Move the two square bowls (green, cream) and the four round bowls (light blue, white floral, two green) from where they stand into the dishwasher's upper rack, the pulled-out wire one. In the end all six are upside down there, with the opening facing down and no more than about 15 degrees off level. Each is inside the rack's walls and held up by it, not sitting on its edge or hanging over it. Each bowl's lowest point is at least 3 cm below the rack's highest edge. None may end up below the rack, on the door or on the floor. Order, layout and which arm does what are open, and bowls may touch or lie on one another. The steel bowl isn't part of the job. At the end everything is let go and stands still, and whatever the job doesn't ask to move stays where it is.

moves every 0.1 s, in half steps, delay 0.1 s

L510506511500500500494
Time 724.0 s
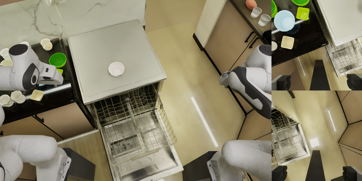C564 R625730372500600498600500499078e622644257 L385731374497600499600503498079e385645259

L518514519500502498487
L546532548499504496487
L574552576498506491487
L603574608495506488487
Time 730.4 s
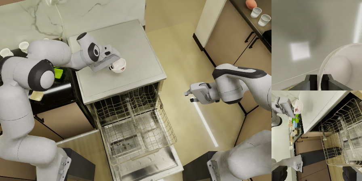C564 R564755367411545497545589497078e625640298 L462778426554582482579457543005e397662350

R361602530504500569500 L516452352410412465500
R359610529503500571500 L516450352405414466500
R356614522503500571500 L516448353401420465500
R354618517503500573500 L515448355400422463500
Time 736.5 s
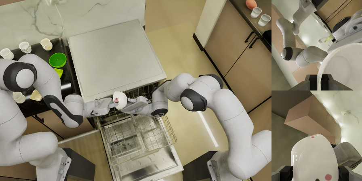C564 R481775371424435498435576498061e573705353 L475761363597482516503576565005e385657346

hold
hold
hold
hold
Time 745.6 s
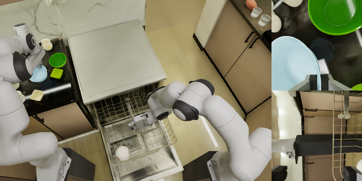C564 R490828350410510458510599502078e566709347 L348780433518592464508535593005e369669355

R517438541488502538500 L687450392512528408500
R514440543486502540500 L693452387517526407500
R512444544486502540500 L693450387519524408500
R509446546484502539500 L693448387524520413500
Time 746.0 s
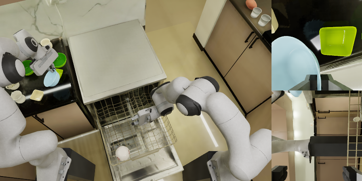C564 R492819356410492458493600496078e571710352 L376777422553578466533517593005e368662348

R509446548484502539500 L690446388525516416500
R508446549482502539500 L690446388530510419500
R510444552482504541500 L688446390532506421500
R510444552482504541500 L685446391535500426500
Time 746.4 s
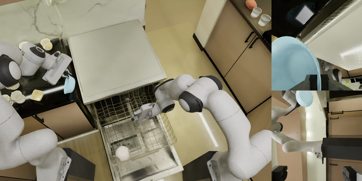C564 R494811362413474459477597488078e575714356 L404773410580553472540487591005e369657343

R511446554482504541500 L681446392538496431500
R509444554482504541500 L681448394541488436500
R509444554482502541500 L679450394544484439500
R504436550484502541500 L676452395546478446500
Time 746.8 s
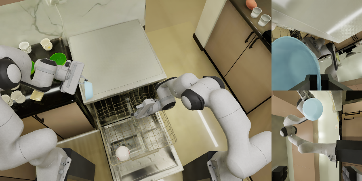C564 R495803369419456462461590480078e580719359 L433768398595526485525457587005e372655341

R500430549484502541500 L672456396547474450500
R492426541485504537500 L667458401550468457500
R485424535486504534500 L663460406549466461500
R483436527489504528500 L635466422543470469500
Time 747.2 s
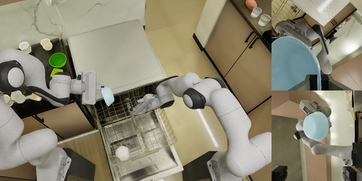C564 R494794374427441465447581474078e582723360 L460763385600504504499434575005e378654341

R485448521490504522500 L607472436537474476500
R491466518492506515500 L563480460525482483500
R500478516493506511500 L532486479515488487500
R506486518494508509500 L511490490509492490500
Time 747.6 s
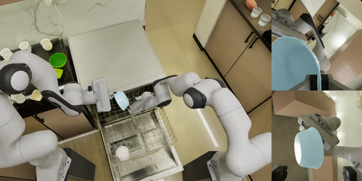C564 R491789374431437465443577472078e583723360 L473761378599496514488424564005e382654342

R508488518494508509500 L501490494504494491500
R506486518494508509500 L502490492502496490500
R506486518494508509500 L502488492502496492500
R504488516496506507500 L502488492502496492500
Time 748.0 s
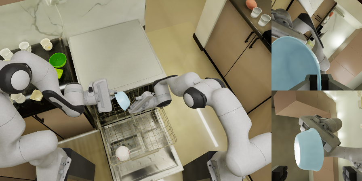C564 R492788375432435467441576472078e583723361 L474761378599494515486424563005e383655342

R501494511497504505500 L500492492501498494500
R499498506 L500494492
L499498496
hold
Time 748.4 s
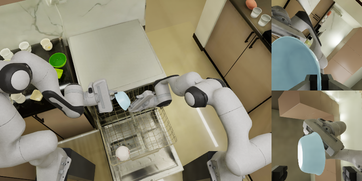C564 R493787377433433469439574472078e584724361 L474760377598492516484424563005e382655342

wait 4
R499490498502500499500
R497482497503500497500
R483468492
R470454487
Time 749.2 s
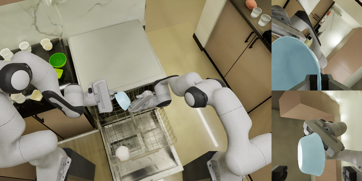C564 R492786377433432470438573472078e584724361 L474760377598492516483424563005e382655342

R462446480
R455446474502498492500
R465458475502500490500
R476470480500500490500
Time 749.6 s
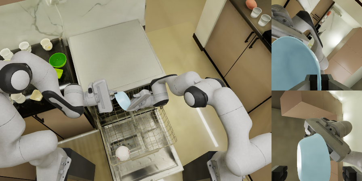C564 R486780375435431469437572472078e583721360 L474760377598492516483424563005e382655342

R489482485500500490500
R499490489500502490500
R500494492500502490500
R500494492500502490500
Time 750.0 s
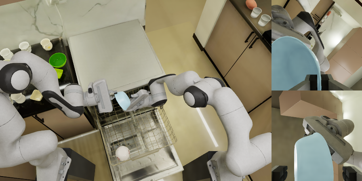C564 R485778374435431469437572472078e582719360 L474760377598492516483424563005e382655342

R501494494502502490500
R501494494502502490500
R501492494502500492500
R503494495501500494500
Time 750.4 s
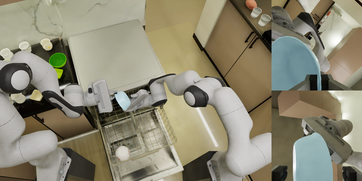C564 R484777374433433469439574472078e582718360 L474760377598492516483424563005e382655342

R505498495
R505504495
R505506497
R502506499
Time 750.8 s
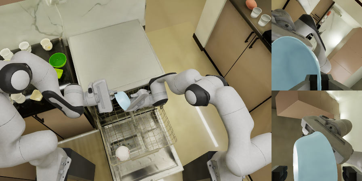C564 R485777373432434469441575472078e582715360 L474760377598492516483424563005e382655342

R500504500
hold
hold
R498502500501500502494
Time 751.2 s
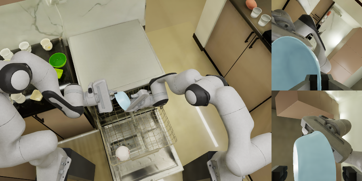C564 R485777373431434469441575472078e582715360 L474760377598492516483424563005e382655342

R498502500501500502494
R498502500501500502487
R498502500500500502487
R498502500500500500487
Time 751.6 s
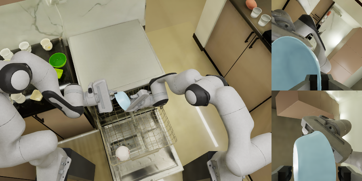C564 R485777373431434469440575473052e582715360 L474760377598492516483424563005e382655342

R498502500500500502487
R498502500500500502494
R498502500500500502487
R498502500500500502494
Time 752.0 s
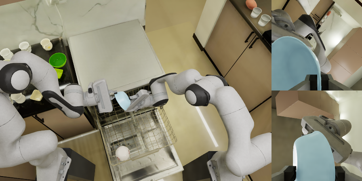C564 R485777373431434469440575473052e582715360 L474760377598491516483424563005e382655342

R498502500500500502494
R498500500500500502494
R498500500500500500504
hold
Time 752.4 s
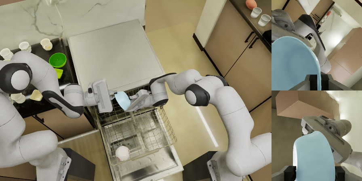C564 R485777373431434469440575473052e582715360 L474760377598492516483424563005e382655342

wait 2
L500500498500500500535
L500500498500500500535
L500500498500500500525
hold
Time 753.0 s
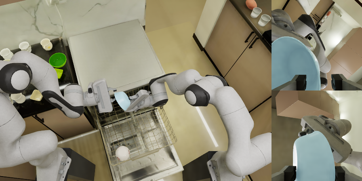C564 R485777373432434469440575473052e582715360 L474760377598492516483424563040e382655342

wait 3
L492500498
L484500496
R514500503 L452504492
R527500507 L422506489
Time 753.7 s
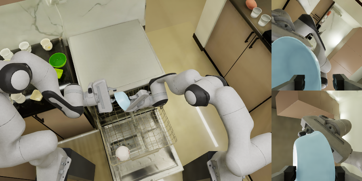C564 R485777373432434469440575473052e582716360 L473760377599492515484424563039e381654342

R526514502 L402506507498502510500
R524526496 L395504524496506517500
R512564476503500488500 L391504559495514538500
R501596463508500477500 L387508590496524557500
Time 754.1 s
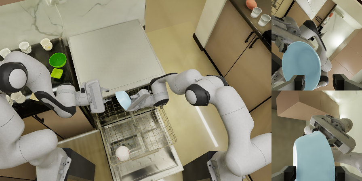C564 R486780374430435470441576473052e582717360 L459764379599499512491424565039e379653339

R488636450515502454500 L380510621503532573500
R477660443522504435500 L372508642507538582500
R474670438528506418500 L370510649514540586500
R474670440533508407500 L372516652520542587500
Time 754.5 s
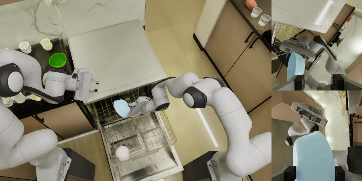C564 R483804367414460468464591482052e579719358 L438767396592537492534428560039e379649334

R475664442535510401500 L376522653524544586500
R479656443536510398500 L380528654526544585500
R480650446536510398500 L381534656528542585500
R484648447536510398500 L380538660530542586500
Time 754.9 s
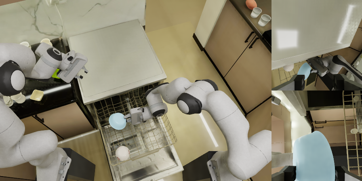C564 R478833359405512472513599498052e569718350 L416769417561577481577448536039e379651337

R487646453534510405500 L380540662529538590500
R487648462532510413500 L379538664531536592500
R486644480523508433500 L382538662528528594500
R485648494516508450500 L385538659526522595500
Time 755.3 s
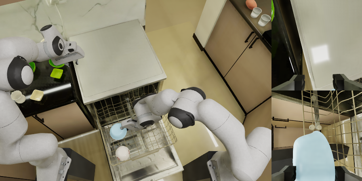C564 R476856348423561481560579513052e556723336 L393774441507599488599495510039e384659347

R489634510509508471500 L404548639521512581500
R494618523505508487500 L423558619518506568500
R497590528503508495500 L452550585512502544500
R495566530503506497500 L473536559508500527500
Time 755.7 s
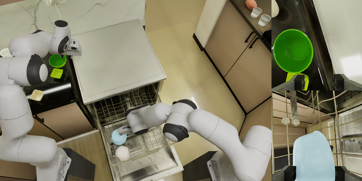C564 R476871347428567484566574513052e553734329 L382780454474597495596526505039e389666355

R491540527502504499526 L488516538507498514500
R487522519502502499526 L493500527507498506500
R488508516503500497519 L497492520505498503500
R491502512 L498490516506498501500
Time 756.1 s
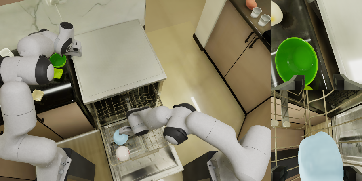C564 R476876349427567486566574513078e554742328 L380783457470595496595530505039e391671358

R493500511 L501492515
R494500509 L501496511
R496500509 L502498507
R496500507 L501502504
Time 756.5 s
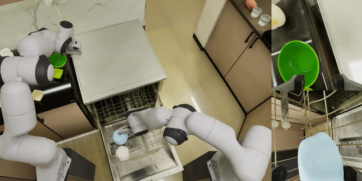C564 R475876350428568486566574513078e554743328 L380782459469595498595531506039e391671358

R499500504
hold
hold
hold
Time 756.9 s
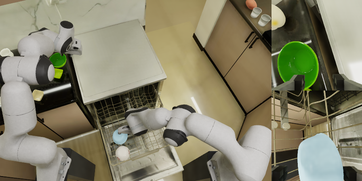C564 R475876350429569486567573514078e554743327 L380782459469595498595531506039e391671359

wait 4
R504494501 L498506500
R510490502 L494514499
R521478505 L488536499
R533466506 L482556500
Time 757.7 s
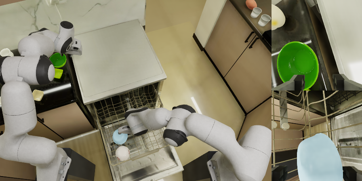C564 R475877350429569486567573514078e554742327 L380784459469595498595531506039e391673359

R535442509 L476574498
R533420508 L471584499
R525390508497502503500 L475570500500498500494
R520368503493502502500 L481554503500498500494
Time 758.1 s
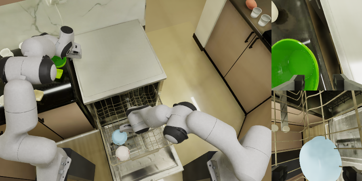C564 R478872354430570487569571513078e554735330 L377795458469595498595531506033e391677362

R532372494482510498494 L488528505500498500487
R549384485473518491494 L494510507500500500487
R576416477459528482487 L497500505502500499487
R594442470449534475487 L497496505500500498493
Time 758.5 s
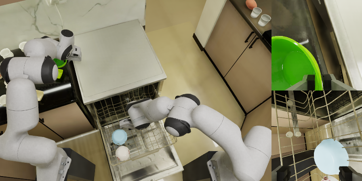C564 R481858356431571486571570500066e555722335 L375799458468595497595532506013e391680364

R605458466443540472487 L498496501500500498492
R606464464442542469487 L498498501500500498495
R603466466442546467487e534428531 L498498500500500498495
R601462467445546466487 L500498500500500500495
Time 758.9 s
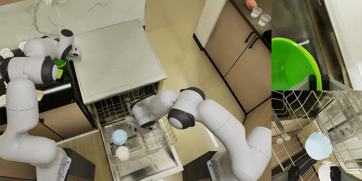C564 R495856353439576480577553466030e558714339 L375798459469595498595532507006e391680364

R599460467447548464487 L500486500500500500504
R597460466447550464487 L502474500
R597460464449550463494 L505432497499500498500
R597460466451552463500 L506394493
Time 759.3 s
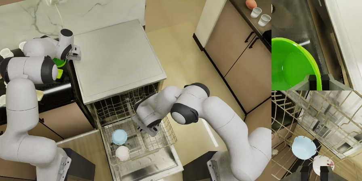C564 R507855351448581474572526435018e562708342 L375797460469595499595531507006e390678363

R597460466454552462493 L528360470496500484500
R597460466454552460506 L550340448490500473500
R597460466457554458500 L589366407486500449500
R599462467459554457500 L619398375482500432500
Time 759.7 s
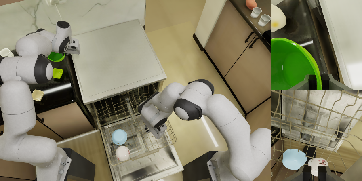C564 R520854349457585469553496415009e564704344 L381778459478598498597522508006e388669357

R600462469462554455500 L642442350478504421500
R600462469463554456500 L651472338477506418500
R600462469466556455500 L656488335476510420500
R598462469468556455500 L656494335477512424500
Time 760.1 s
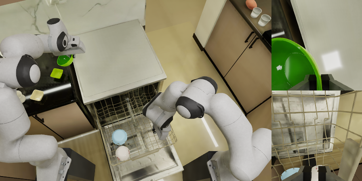C564 R533852347467587465522471407009e566699345 L403772442518598489598482507006e384659347

R588464468471548460500 L655492339478514429500
R578464468474542465500 L655488340480514431500
R555466470480530474500 L654484344484512430500
R538470472486520482500 L651482346486510431500
